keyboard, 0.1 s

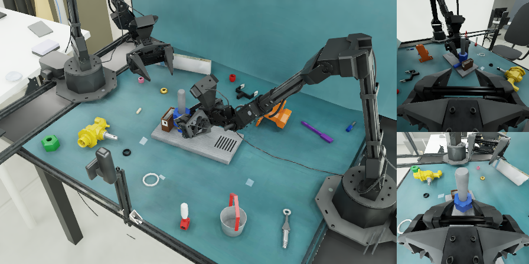R -44 718 834, -70 39 59, 64 -1 77, 46. L -123 673 982, 42 21 -88, -90 -1 -43, 68. Camera 796, 0 69 73, 100 0 0

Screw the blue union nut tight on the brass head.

R> e3 x5
